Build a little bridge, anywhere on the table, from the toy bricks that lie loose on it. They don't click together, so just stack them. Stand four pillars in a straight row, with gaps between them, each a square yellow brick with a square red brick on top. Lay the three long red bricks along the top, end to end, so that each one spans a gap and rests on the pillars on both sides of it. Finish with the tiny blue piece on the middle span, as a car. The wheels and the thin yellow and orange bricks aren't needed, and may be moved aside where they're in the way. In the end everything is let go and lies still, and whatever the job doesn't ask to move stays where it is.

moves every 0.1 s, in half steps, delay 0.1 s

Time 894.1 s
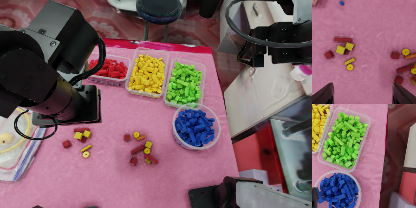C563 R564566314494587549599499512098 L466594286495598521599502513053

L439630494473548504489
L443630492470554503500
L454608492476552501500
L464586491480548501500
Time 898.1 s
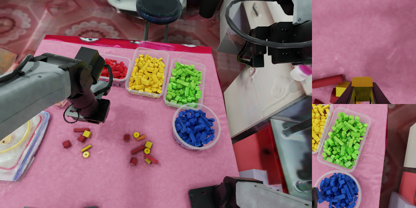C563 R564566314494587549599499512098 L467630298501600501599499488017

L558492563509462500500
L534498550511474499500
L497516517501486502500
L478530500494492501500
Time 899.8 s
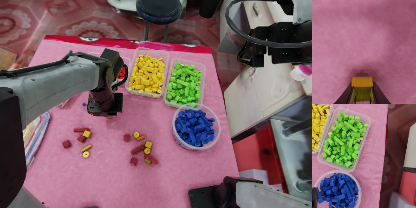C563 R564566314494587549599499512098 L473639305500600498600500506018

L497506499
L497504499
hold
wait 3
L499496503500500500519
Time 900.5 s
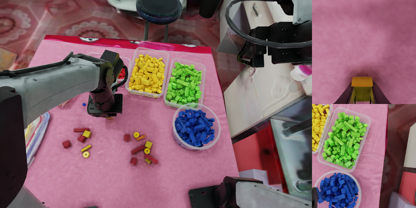C563 R564566314494587549599499512098 L472640305500600498600500506018

L500492504502500499519
L504472518508500498511
L508454530513500496500
L509442527513500496500
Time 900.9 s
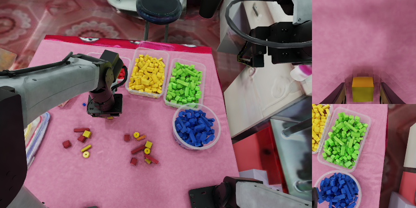C563 R564566314494587549599499512098 L472640305500600498600500506035

L508430525512500497500
L476412483510516502500
L449396445507532505500
L420416423514556506500
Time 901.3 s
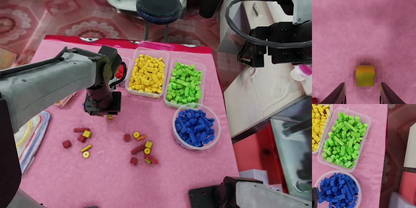C563 R564566314494587549599499512098 L470634303500600497600500503035

L407454414516574506500
L411484414511578508500
L425492428510576511500
L453506458504556507500
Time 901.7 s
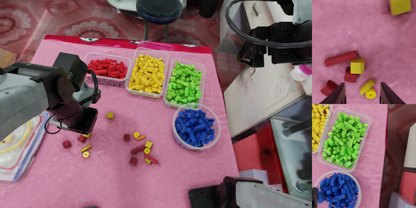C563 R564566314494587549599499512098 L456627287501600501597500475035

L472520480496536506500
L488524495495520503500
L495522494494512501500
L498510496498506501500
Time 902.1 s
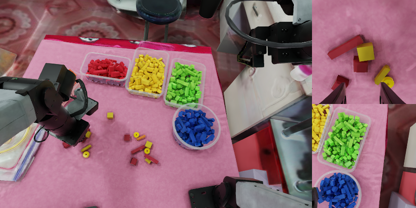C563 R564566314494587549599499512098 L452630283500600499591500458035

hold
hold
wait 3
L496512502
L495526504
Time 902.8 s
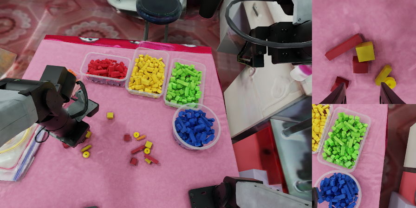C563 R564566314494587549599499512098 L452632283500600499590499456035

L496534500
L496538495
L496532495
L496528495
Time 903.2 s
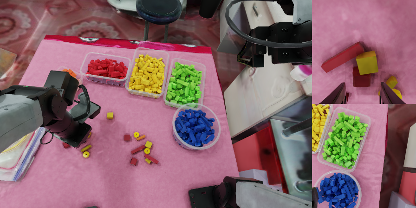C563 R564566314494587549599499512098 L452637283500600500590500455035

L496520495
L496514497
L495508498
L496504500
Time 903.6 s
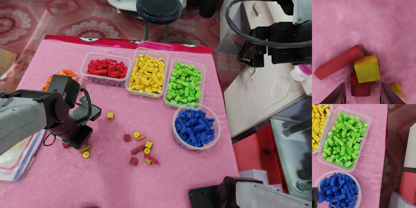C563 R564566314494587549599499512098 L452640283500600500590500455035

L496504497
L497502499
L497502499
hold
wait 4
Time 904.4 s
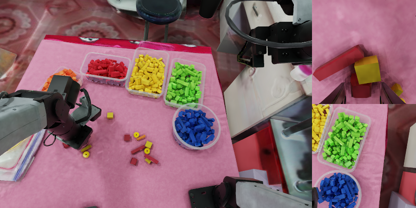C563 R564566314494587549599499512098 L452640283500600499590500455035

hold
hold
L499496503502500499477
L499492507502500499477
L501474520508500498489
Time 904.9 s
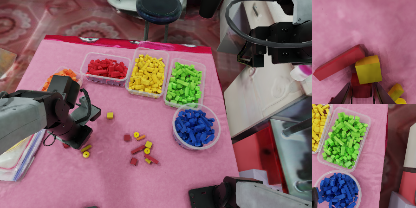C563 R564566314494587549599499512098 L451640283500600499590500456021

L502458532513500500495
L502446532515500499495
L501436529515500499495
L502428521513502498505
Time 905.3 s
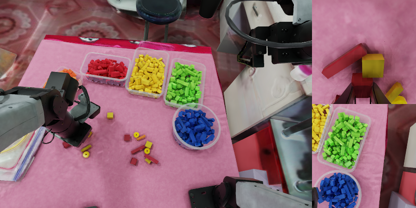C563 R564566314494587549599499512098 L451637284500600501590500456018

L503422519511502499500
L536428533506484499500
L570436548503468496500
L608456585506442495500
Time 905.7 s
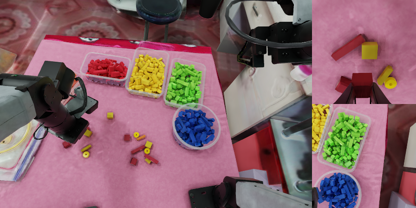C563 R564566314494587549599499512098 L453628285500600500591500458016

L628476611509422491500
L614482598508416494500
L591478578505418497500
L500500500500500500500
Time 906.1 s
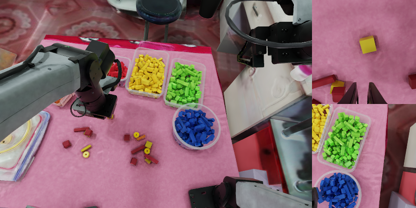C563 R564566314494587549599499512098 L471626300500600501599500486013

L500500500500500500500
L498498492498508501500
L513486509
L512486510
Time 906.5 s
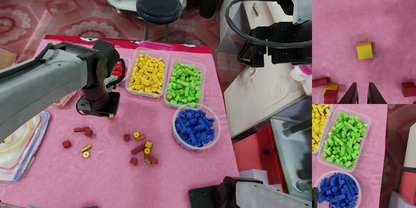C563 R564566314494587549599499512098 L471627300500600499600500490013

L487464482508504498523
L461440452510508497523
L443444434514514497511
L433460435516518497500
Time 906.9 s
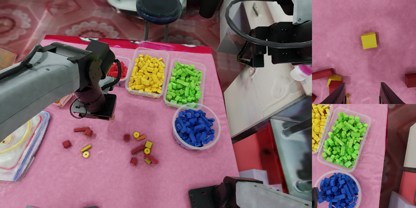C563 R564566314494587549599499512098 L468623296500600501599500490035

L454502451502516499500
L476530474492514502500
L493534490492510502500
L495530494494506501500
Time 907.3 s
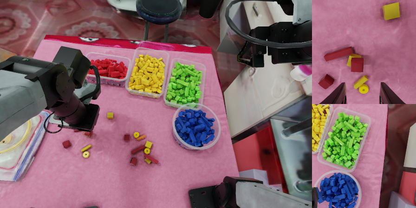C563 R564566314494587549599499512098 L460623289500600503599500484035

L497516495
L499508498
L502504499
L501504497
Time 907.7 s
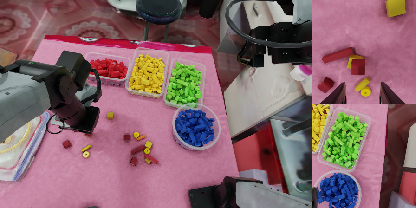C563 R564566314494587549599499512098 L459625289500600501599500483035

hold
L501504497
hold
hold
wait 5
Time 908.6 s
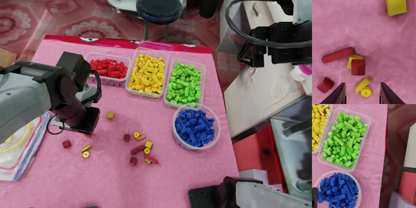C563 R564566314494587549599499512098 L459626288500600501598500483035

hold
L495520498497504499500
L488540495496506500500
L490548489494506501500
L495544489494506501500
L497532495
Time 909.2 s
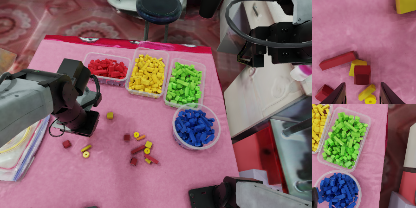C563 R564566314494587549599499512098 L458632288500600500598500481035

L498526496
L501518497
L501514497
L502508499
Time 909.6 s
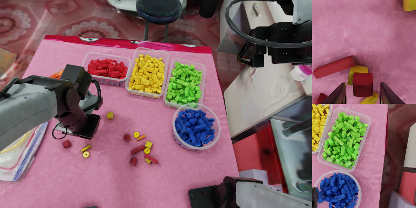C563 R564566314494587549599499512098 L457636287500600499598500479035

L501504497
hold
hold
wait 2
L501496502500500500477
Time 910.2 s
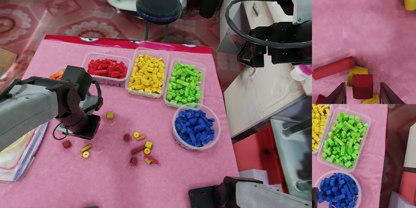C563 R564566314494587549599499512098 L457637287499600499598500479035

L503492505502500499477
L503476516508500498489
L505458529513500498495
L505446529513500498495
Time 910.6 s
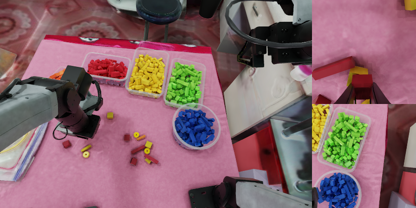C563 R564566314494587549599499512098 L457636287499600499598500479017

L505434529514500497495
L533426535510492497505
L559422543505482497500
L584442568506468495500
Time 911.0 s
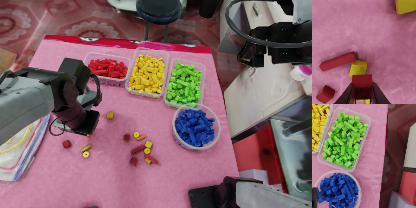C563 R564566314494587549599499512098 L459629289500600499598500480017

L595472581505458496500
L586484571502454495500
L577480562504456494500
L555482553508468494500
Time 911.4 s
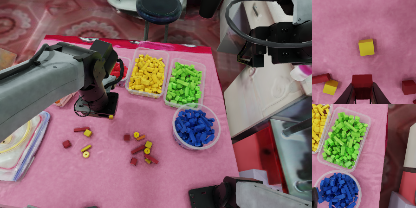C563 R564566314494587549599499512098 L472626300500600500600500495017

L540492545510480493500
L503516516499488498500
L478532500492494502500
L479524494492496502500
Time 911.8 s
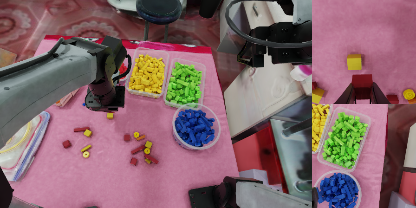C563 R564566314494587549599499512098 L475628305500600501600500505017

L486516494494498501500
L499506498
hold
hold
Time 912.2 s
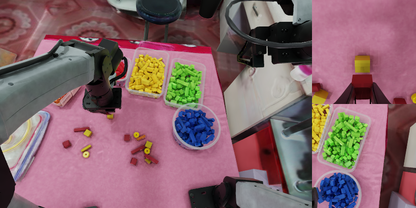C563 R564566314494587549599499512098 L473630304500600498600501506017

L502514499
L502526499
L501532497
L500528496
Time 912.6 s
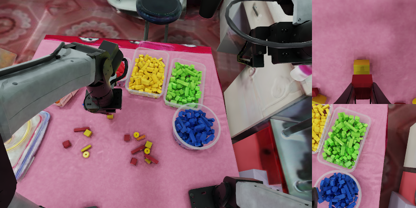C563 R564566314494587549599499512098 L473633304500600499600500506018

L501520497
L501516497
L501512497
L501510497
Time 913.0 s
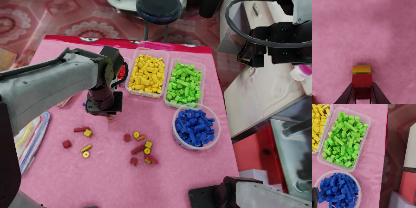C563 R564566314494587549599499512098 L473636304500600498600501506018

L501506497
hold
hold
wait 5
L504498500499498498519
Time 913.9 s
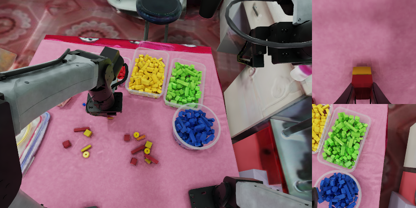C563 R564566314494587549599499512098 L473637304500600498600501506018

L505492502500500500519
L504434500511484504510
L503376501520468510500
L486384489533440517500
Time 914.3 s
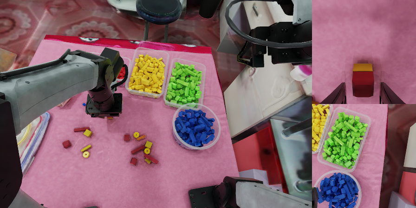C563 R564566314494587549599499512098 L472635301499600495600502509035

L478412491546422522500
L457454467546404526500
L445482456546392526500
L444482463553390523500
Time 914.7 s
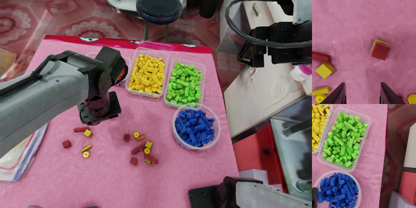C563 R564566314494587549599499512098 L469626296488599508590508543035

L446476471561392519500
L453480481559408516500
L461488488553424512500
L471502494535448512500
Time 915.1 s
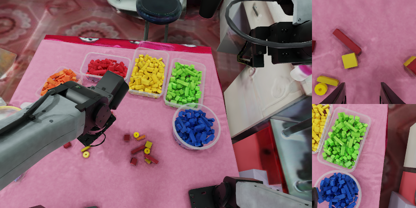C563 R564566314494587549599499512098 L463628288471594519560502580035

L479514499518470514500
L480514501504484509500
L478518500496492506500
L481506503
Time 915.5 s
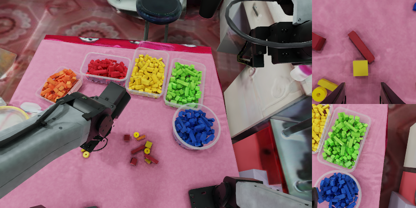C563 R564566314494587549599499512098 L460632287464591519547500588035

L487498506
L495492504
L496492506
L496492506
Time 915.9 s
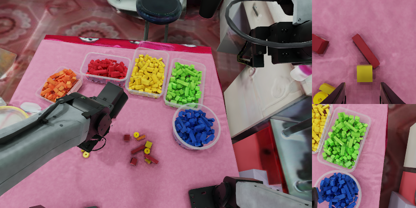C563 R564566314494587549599499512098 L458633287463591518545501589035

L496490506
L498492505
L498490505
L498490505
L496490506
L498490505
L498490505
L496490506
L498490505
L498490505
L496492506
L496490506
L498490505
L498490505
L498490505
L498490505
L498490505
L498492505
L498492505
L498492505
L496502506
L495514507
L494520505
L490524498
L489518496
L490514498
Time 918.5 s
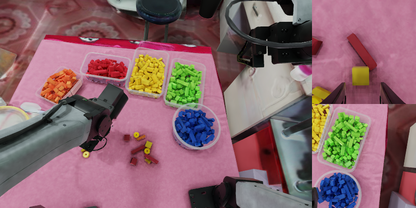C563 R564566314494587549599499512098 L459636288464591519545499589035

L492508497
L493506499
L493504499
L493504499
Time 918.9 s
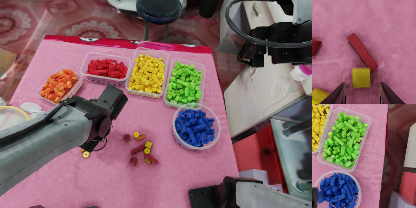C563 R564566314494587549599499512098 L458637287464591519545499589035

L493504499
L493504499
L493504499
L493504499
L493504499
L493502499
L496500500
hold
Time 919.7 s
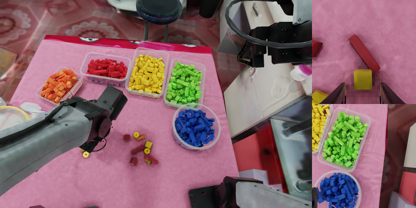C563 R564566314494587549599499512098 L458637287463591519545500589035

hold
hold
L506508499502500499500
L516516497
L515522495
